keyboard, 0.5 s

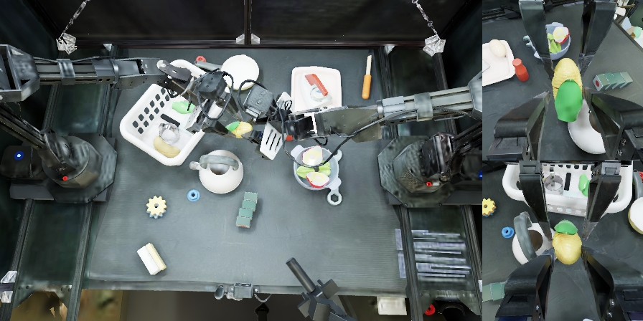R 8 741 330, -67 69 26, 38 1 93, 30. L -22 754 343, 77 52 -37, -39 -8 -92, 40. Camera 925, -1 95 32, 100 1 0

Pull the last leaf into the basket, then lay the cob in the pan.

R> f1 w1 x30 L> a4 r4 w2 x1
